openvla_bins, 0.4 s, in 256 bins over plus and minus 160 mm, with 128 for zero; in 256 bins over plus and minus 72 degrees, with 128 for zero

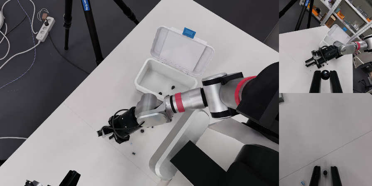R -124 181 904, -64 48 59, -40 -87 28, 16. L -200 254 620, 36 -75 56, 79 -8 -61, 14. Camera 940, 0 -31 -95

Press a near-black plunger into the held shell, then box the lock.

127 130 128 128 128 127 6 128 128 128 128 128 128 0
